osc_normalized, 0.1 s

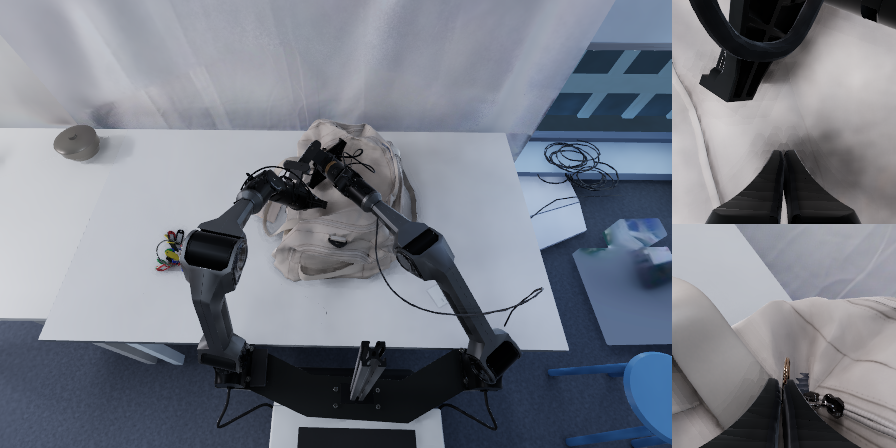R 572 115 115, 78 40 -48, 62 -59 52, 2. L 417 124 97, 34 -44 -83, -43 -86 28, 0. Camera -148 43 945, 51 1 -86, 1 -100 -1

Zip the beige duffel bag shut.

[0.000, 0.000, 0.000, 0.000, 0.000, 0.000, 1.00, 0.000, 0.000, 0.004, 0.000, 0.000, 0.000, 1.00]
